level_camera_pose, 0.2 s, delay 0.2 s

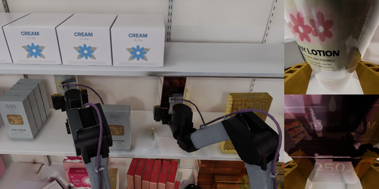R 118 563 836, -12 4 99, 99 4 11, 91. L -319 515 872, -42 -4 91, 91 1 42, 90. Camera 662, 0 51 86, 100 0 0
R529641459488504599599504511091 L420629468458496591591501542090

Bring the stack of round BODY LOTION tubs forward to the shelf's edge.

R528638442494499600599508506076 L420622447462481591592505539076
